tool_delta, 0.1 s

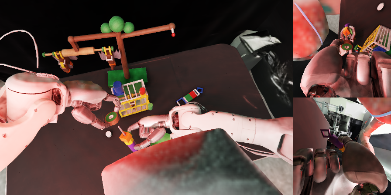R -48 657 76, -62 17 -77, 60 -52 -60, 22, tips -42 -82 196, -40 -112 197, -23 -78 100, -3 -80 92, 15 -86 82. L -109 523 140, 33 86 -39, 36 26 89, 40, tips -46 77 196, -45 127 198, -19 78 98, 0 79 93, 19 85 82. Camera 806, 0 93 36, 100 0 0

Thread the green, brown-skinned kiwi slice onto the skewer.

R500500500500500500478t500501500i500500500 L497499512500500500460
